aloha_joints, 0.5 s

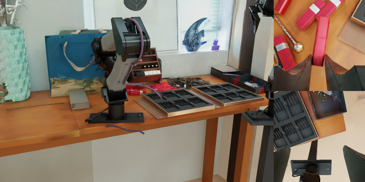R joints -12 85 110 -87 -6 -9, 273 -354 304, 48 0 -87, -2 -100 -1, 87. L joints 22 48 24 -32 42 51, 216 298 70, 64 -46 -62, -63 -77 -8, 20. Camera -1015 268 444, 95 -3 -31, -4 -100 0
[0.389, 0.839, 0.418, -0.557, 0.735, 0.883, 0.23, -0.205, 1.476, 1.922, -1.517, -0.097, -0.159, 1.00]

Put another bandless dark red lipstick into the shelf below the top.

[-0.016, 0.873, 0.541, -0.475, 0.297, 0.201, 0.04, -0.205, 1.476, 1.922, -1.517, -0.097, -0.159, 1.00]
